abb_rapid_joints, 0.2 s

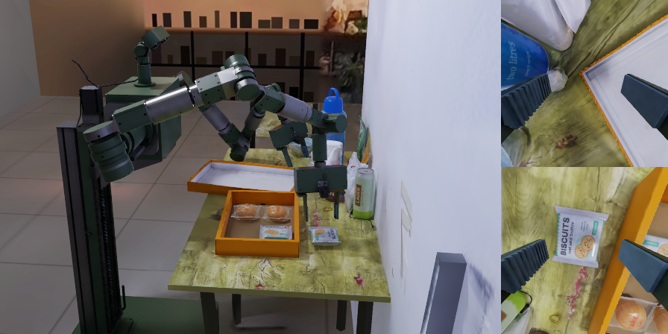R joints 19 104 -51 -52 133 70 124, 562 -135 83, 6 -19 -98, -97 -25 -2, 86. L joints -122 -65 118 -130 -36 123 -5, 477 389 80, 33 -4 -94, -65 -73 -20, 86. Camera 516 -1777 835, -10 93 -34, 99 10 0
T_ROB_R: MoveAbsJ [19.4,103.9,-51.1,-52.2,133.1,70.2,123.9], vmax, fine, tool0;
T_ROB_R: g_MoveTo 86.0;
T_ROB_L: MoveAbsJ [-121.7,-64.9,117.8,-129.9,-36.0,123.2,-4.7], vmax, fine, tool0;
T_ROB_L: g_MoveTo 85.9;

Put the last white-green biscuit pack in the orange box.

T_ROB_R: MoveAbsJ [15.6,104.9,-52.0,-45.2,135.1,73.6,127.3], vmax, fine, tool0;
